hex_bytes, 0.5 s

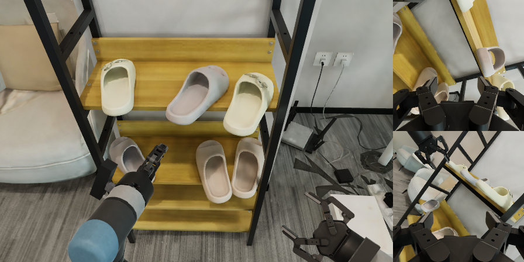R 218 613 330, -71 0 70, 55 -62 56, 85. L -103 575 453, 26 32 91, 44 -88 18, 65. Camera 1401, -1 72 69, 100 1 0

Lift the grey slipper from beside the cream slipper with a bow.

8448A487887F8846C600481A9018BE6FC84C6873C9
